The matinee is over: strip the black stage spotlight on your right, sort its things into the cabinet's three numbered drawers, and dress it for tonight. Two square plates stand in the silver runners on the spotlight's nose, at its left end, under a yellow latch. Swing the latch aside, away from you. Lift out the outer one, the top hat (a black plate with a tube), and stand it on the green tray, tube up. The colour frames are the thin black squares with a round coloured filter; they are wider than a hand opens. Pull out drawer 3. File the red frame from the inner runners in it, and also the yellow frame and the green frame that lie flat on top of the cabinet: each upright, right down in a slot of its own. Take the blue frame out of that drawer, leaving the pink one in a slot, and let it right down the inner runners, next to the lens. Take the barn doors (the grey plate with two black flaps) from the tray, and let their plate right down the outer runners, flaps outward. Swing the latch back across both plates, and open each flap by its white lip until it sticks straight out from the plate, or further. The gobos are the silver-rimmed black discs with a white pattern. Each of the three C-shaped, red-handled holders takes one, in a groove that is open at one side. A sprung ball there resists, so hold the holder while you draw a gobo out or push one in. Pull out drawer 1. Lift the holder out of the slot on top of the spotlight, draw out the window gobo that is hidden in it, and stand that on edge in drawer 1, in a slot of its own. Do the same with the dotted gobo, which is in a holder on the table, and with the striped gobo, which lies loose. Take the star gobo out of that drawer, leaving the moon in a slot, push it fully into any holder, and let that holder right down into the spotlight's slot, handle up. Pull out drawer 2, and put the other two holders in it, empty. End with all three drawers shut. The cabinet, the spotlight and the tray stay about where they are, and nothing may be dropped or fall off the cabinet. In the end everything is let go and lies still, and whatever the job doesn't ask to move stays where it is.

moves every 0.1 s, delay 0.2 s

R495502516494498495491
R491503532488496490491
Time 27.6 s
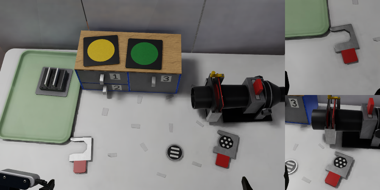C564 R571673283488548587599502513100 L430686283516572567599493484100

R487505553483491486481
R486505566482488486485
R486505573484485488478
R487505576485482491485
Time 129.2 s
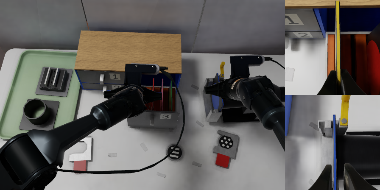C564 R561694353499587550600499504012 L492700352500584555600501499004

L500515500498501500497
L500515499
L499516499
L499518499
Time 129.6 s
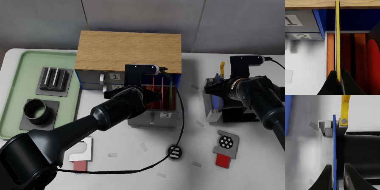C564 R561694353499587550600499504012 L492701353501583555600500498004

L499521498
L499522498
L499514499
L499511499
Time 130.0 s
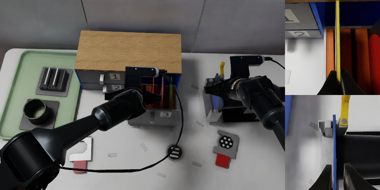C564 R561694353499587550600499504012 L492706353501584554600501498004

L499510499
L499511499
L498508499
L498505499
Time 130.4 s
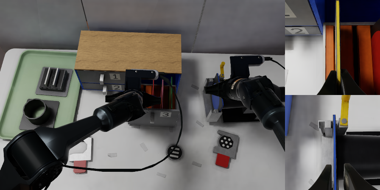C564 R561694353499587550600499504012 L492709353501584554600500498004

L498502499
L498502499
L498502499
L499502499
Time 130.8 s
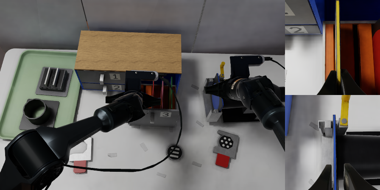C564 R561694353499587550600499504012 L492710353501584554600500498004

L499502499
L499501499
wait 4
L499501499500500501514
L499501499500500500513
L500500500500500500509
hold
hold
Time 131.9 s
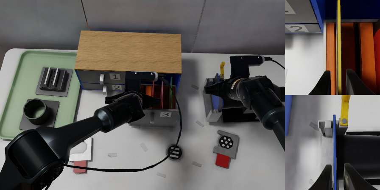C564 R561694353499587550600499504012 L491711352500585553600501498015

L501498501
R484504489498501500500 L501486500
R468507479495502500500 L501474498
R452512465493503500500 L501463497
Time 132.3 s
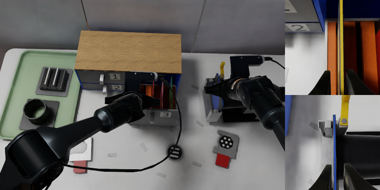C564 R560694353498587550600500504012 L491711352500585553600501498015

R446515456491503498500 L502455495
R443517453492504498495 L502464496
R442517453494505497495 L501475497
R443523456496505497500 L487490502496502499500
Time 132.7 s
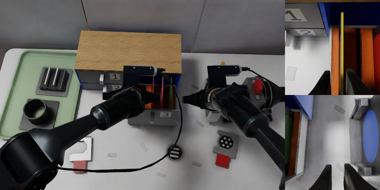C564 R540697342498590543600501502009 L490700352498585553600502500015

R444530458496505497500 L472498508493501499500
R445535465498505497496 L451503515490501499500
R445537471500504498500 L437506518488501499500
R456529484502503498500 L431509519489503498513
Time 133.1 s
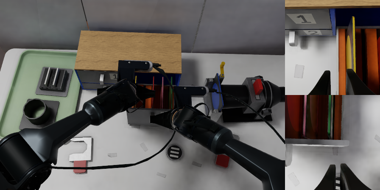C564 R518705327501592539600500498000 L482700354498588547600502499015

R467520494503503499500 L432510519490504496513
R483509511503501499500 L434511519492505495527
R495503525 L436512519494505495521
R502500538 L436517519496507496531
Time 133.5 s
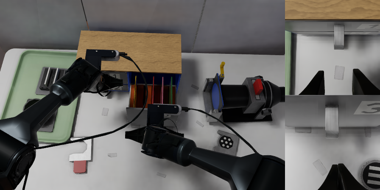C564 R505713323502592540600500495000 L457704361500594534600500498037

R505500546 L436523518497509496521
R505500549 L438528520499510498531
R506500553 L439530522501509499521
R507499555502500499500 L444530529503504502522
